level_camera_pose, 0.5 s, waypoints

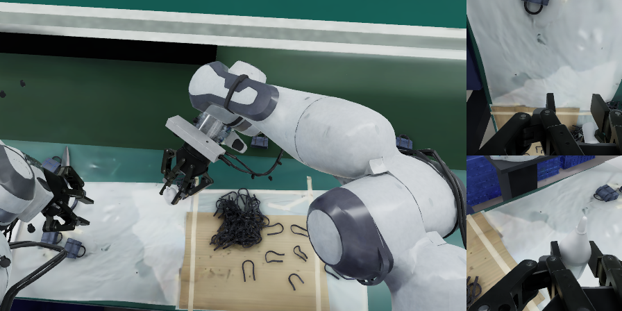R -146 916 337, -54 51 -67, -78 -1 62, 32. L -316 859 278, 35 94 -3, 5 2 100, 42. Camera 1019, 0 90 43, 100 0 0
R464729334446551433422499562032 L421715319535594497505502600042

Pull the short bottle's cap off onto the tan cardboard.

R444728331447550431421500561000 L426716320525597500498500600042
